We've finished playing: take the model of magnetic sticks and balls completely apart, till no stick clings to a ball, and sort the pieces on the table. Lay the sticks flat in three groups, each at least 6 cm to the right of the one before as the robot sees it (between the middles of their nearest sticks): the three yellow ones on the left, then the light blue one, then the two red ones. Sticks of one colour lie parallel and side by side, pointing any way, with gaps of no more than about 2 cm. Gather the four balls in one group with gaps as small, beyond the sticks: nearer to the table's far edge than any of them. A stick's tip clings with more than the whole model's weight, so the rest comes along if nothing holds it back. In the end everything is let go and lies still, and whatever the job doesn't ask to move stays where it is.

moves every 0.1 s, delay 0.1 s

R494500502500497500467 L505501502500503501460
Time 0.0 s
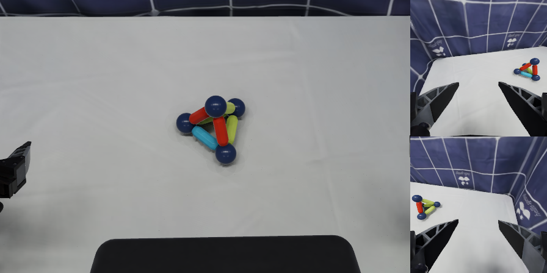C562 R579674342480558579597501523080e569662221 L429674342523558579597497474080e441663224

R489500504499495499467 L511502504499507502460
R486500505499494499480 L513503505499509503467
R487500505499493498500 L512502506499508503486
R487501505499493499500 L513503506499508502495
R488501506499494499500 L514503506499509501500
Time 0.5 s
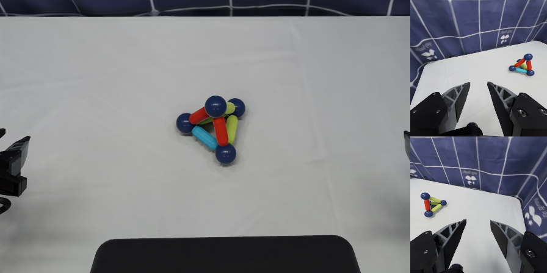C562 R572674344473559576594501534047e573662223 L434675344531560574592500462034e436663226

R487501506499494499500 L514503506498509501500
R487500506499493499500 L514502506498509501500
R491500504499495499500 L510501504499507501500
R492500504500496499500 L509502504499506501500e496502511
R488501505499494500500 L512503505499507501500e495502514
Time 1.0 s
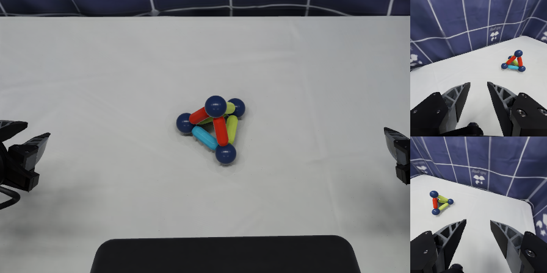C562 R566675346466561572591500542047e578662227 L440676346540563567586500449034e429662231

R487502505499493500500 L513502507499508500500
R488501506499494499500 L513502506499509501500
R489500505499495499500 L510502505499507501500
R490500505500495499500 L511503505499507501500
R489501505500494499500 L512503505499508501500
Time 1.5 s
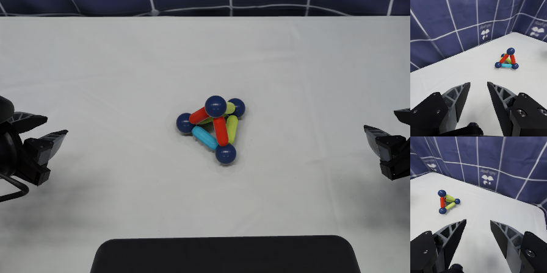C562 R559675348459562567586500552047e582661231 L446677349547564560579500438034e424662237

R487502505499493499500 L513503505499509501500
R488501506499493499500 L512503506499509501500
R491501506500495499500 L510503505499507501500
R490501506500495499500 L510503505499506501500
R488502505499494499500 L512504505499508502500
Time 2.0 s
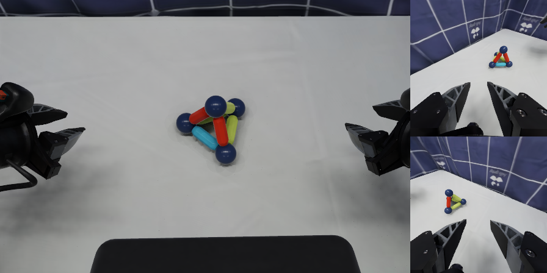C562 R552676349453563561579501561047e585661237 L452679351554566552569500428034e420661244

R488501506499494499500 L512504505499509502500
R489501506500494499500e503501514 L512504506499508502500
R491501505500495499500 L509503505499506501500
R490501506500495499500 L510503505499507501500e488492514
R488502506499494499500 L511504505499508502500e486491516
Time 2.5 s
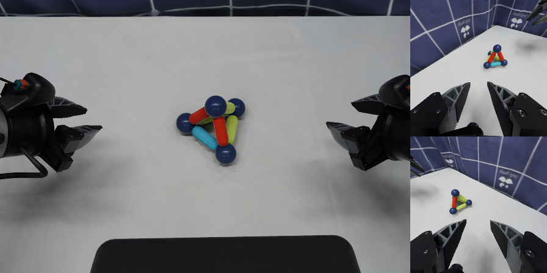C562 R545677351447565555572501570047e587661243 L459681354560569542558500418034e416659252

R488502506499494499500 L511505505499509502500
R488501507500494498500 L512504505499509501500
R491501506500495499500 L509503505499506502500
R491501505500495499500 L509503505500506502500
R489502505500494499500 L511504505500508502500e490490517
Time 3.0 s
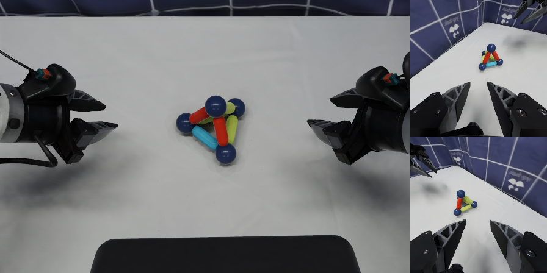C562 R540679353443566549565501576047e589660249 L464683356563570534547500412034e412656259

R487502506500493499500 L511505506499508502500e489488520
R488502507500494499500 L510505506499508502500
R491501506500495499500 L509504504499507501500
R491501506500495499500 L509504505500507502500
R490501506500494498500 L511504506500508502500e496490519
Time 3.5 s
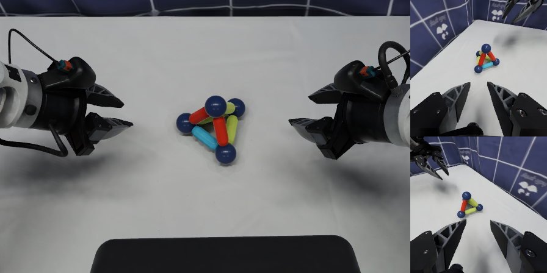C562 R533680355438567542557501582047e590660256 L469686358564573524535500406034e410653268

R488501506499494498500 L513504506500508502500e496489521
R488501507500494499500e495500517 L510505506500508503500
R491501507500495499500e494501514 L509504504499507502500
R489502506500495500500 L510503505499507501500
R488502506500494499500 L511504506500508501500e501491518
